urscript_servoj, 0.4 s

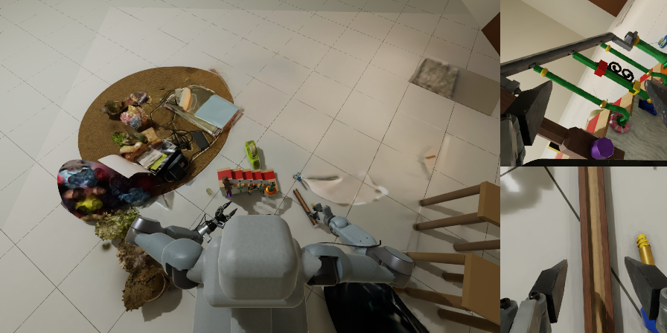R joints -71 21 -16 84 54 -5 -9, 318 -412 65, 45 24 -86, 45 -89 -1, 53. L joints 29 -38 90 -82 24 -11 -76, 305 105 242, 67 -74 9, -32 -39 -86, 80. Camera 27 25 1453, 41 -1 -91, 0 -100 2
servoj([-1.2354, 0.3635, -0.2775, 1.4685, 0.9384, -0.0848, -0.1486]) # right
rq_move(123) # right
servoj([0.5118, -0.6701, 1.5688, -1.4394, 0.4152, -0.1913, -1.3215]) # left
rq_move(54) # left

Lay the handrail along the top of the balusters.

servoj([-1.2110, 0.4464, -0.2919, 1.4384, 0.8578, -0.1051, -0.0534]) # right
rq_move(120) # right
rq_move(53) # left
